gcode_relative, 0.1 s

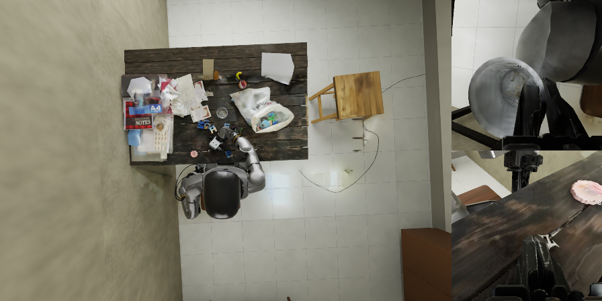R 139 95 8, -70 54 -47, 61 79 0, 0. L 12 163 -64, 38 -44 -82, -93 -18 -33, 7. Camera 147 -4 849, 0 0 -100, -1 -100 0

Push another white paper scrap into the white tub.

T1 G91 G1 X1.7 Y5.4 Z-0.2 A-0.1 B-0.1 C-1.4 S0.0
T2 G91 G1 X0.0 Y0.0 Z0.0 A0.0 B0.0 C0.0 S0.0
